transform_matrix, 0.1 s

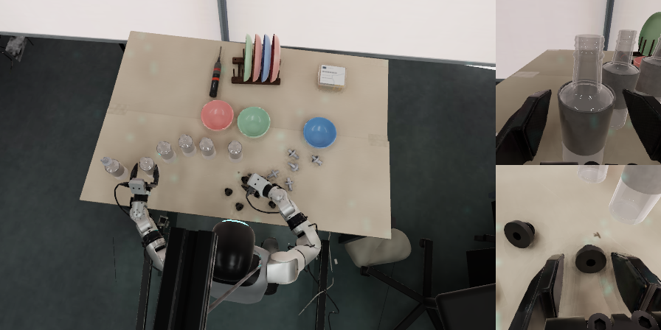R 309 10 26, 36 78 -50, 92 -39 5, 43. L 288 376 104, 100 5 0, 5 -100 1, 66. Camera -32 -43 1367, 29 4 -96, 15 -99 0
right matrix: 0.160 0.918 0.363 0.309 0.481 -0.393 0.784 0.010 0.862 0.049 -0.504 0.026; gripper: 0.043
left matrix: -0.005 0.050 0.999 0.288 0.013 -0.999 0.050 0.376 1.000 0.013 0.005 0.104; gripper: 0.066

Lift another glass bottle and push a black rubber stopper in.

right matrix: 0.163 0.916 0.367 0.311 0.483 -0.398 0.780 0.011 0.861 0.050 -0.507 0.021; gripper: 0.044
left matrix: 0.006 0.048 0.999 0.299 0.014 -0.999 0.048 0.375 1.000 0.014 -0.006 0.101; gripper: 0.063
